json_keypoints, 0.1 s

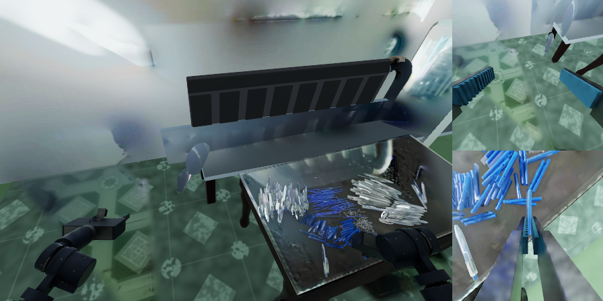R 462 -526 49, 26 -12 -96, -41 -91 0, 5. L 577 411 92, 74 0 -67, -1 -100 0, 92. Base. Camera 150 1 846, 73 -1 -68, 0 -100 2
{"right": {"points": [430.2, -511.5, 163.8, 467.1, -514.3, 49.0, 456.8, -537.1, 48.9]}, "left": {"points": [488.0, 411.2, 172.1, 576.6, 354.8, 91.6, 577.5, 466.6, 91.8]}, "base": [0.0, 0.0, 0.000]}

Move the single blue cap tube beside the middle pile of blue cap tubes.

{"right": {"points": [436.7, -540.9, 147.1, 472.4, -546.0, 32.3, 464.2, -564.2, 32.3]}, "left": {"points": [487.9, 411.2, 172.0, 576.7, 354.9, 91.6, 577.5, 466.5, 91.8]}, "base": [-0.1, 0.0, 0.000]}
